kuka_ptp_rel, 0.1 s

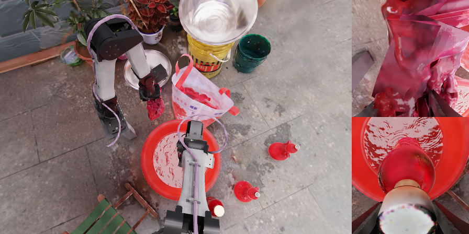R joints 54 117 75 -48 -1 93, 214 -19 421, -1 0 -100, -63 -78 0, 45. L joints 11 114 27 -3 0 -63, 200 347 308, 2 0 -100, 96 -28 2, 36. Camera 137 -59 1167, 14 28 -95, 89 -46 0

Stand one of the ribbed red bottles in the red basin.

R: PTP_REL {A1 1.86, A2 1.58, A3 2.13, A4 -0.60, A5 -0.04, A6 1.86}
R: GRIP(0.0)
L: PTP_REL {A1 3.13, A2 1.47, A3 1.91, A4 -0.42, A5 -0.07, A6 2.46}
L: GRIP(0.0)
